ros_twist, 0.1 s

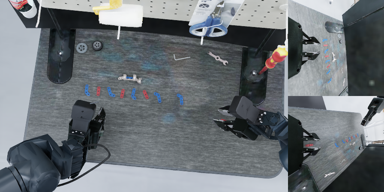R 511 -184 49, 23 61 -76, 93 -36 0, 25. L 487 173 85, 69 -11 -71, -16 -99 0, 26. Camera 258 17 1245, 24 2 -97, 9 -100 0

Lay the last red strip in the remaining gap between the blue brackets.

right_twist: {linear: {x: -0.010, y: -0.019, z: 0.002}, angular: {x: -0.02, y: -0.01, z: 0.12}}
right_gripper: {position: 0.026}
left_twist: {linear: {x: 0.000, y: 0.000, z: 0.000}, angular: {x: 0.00, y: 0.00, z: 0.00}}
left_gripper: {position: 0.026}
